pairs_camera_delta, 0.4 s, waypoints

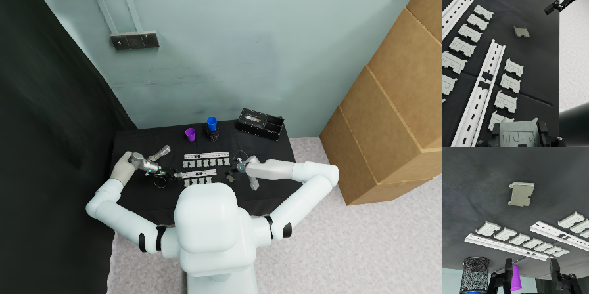R 49 131 1343, -45 17 88, -68 58 -45, 46. L -244 165 1349, 81 34 47, 30 46 -84, 47. Camera 1336, -2 -52 -85

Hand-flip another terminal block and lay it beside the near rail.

R: position x=+7 y=+18 z=+29 rotation rx=-11.9 ry=+15.1 rz=-4.2 grip=+1 | L: position x=-20 y=+23 z=+18 rotation rx=+14.9 ry=-4.0 rz=+13.7 grip=-11
